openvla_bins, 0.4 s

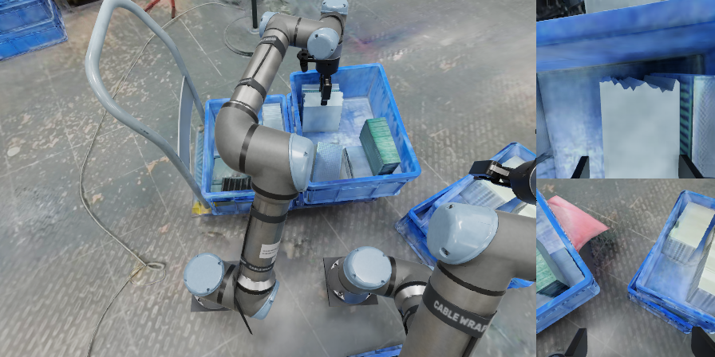R 473 11 597, 25 3 97, 88 41 -24, 88. L 200 -296 1067, 4 61 79, 5 -79 61, 77. Camera 1261, -1 -48 -88

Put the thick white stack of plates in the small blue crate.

128 128 128 128 128 128 255 128 130 131 128 128 128 225
